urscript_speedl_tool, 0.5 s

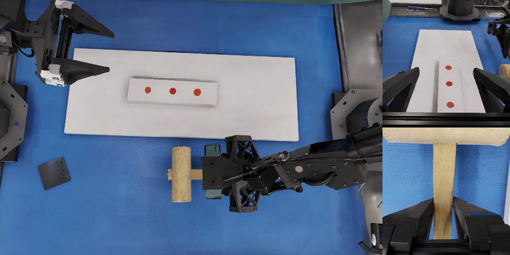R 89 621 21, -41 91 0, -3 -1 100, 18. L -148 474 244, 98 17 -7, -7 -3 -100, 65. Camera 666, 4 98 20, 100 -4 0

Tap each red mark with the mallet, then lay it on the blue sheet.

speedl(in_tool([-0.011, -0.001, 0.024, 0.00, 0.00, 0.00]), a=5) # right
rq_move(255) # right
speedl(in_tool([0.000, 0.000, 0.000, 0.00, 0.00, 0.00]), a=5) # left
rq_move(0) # left
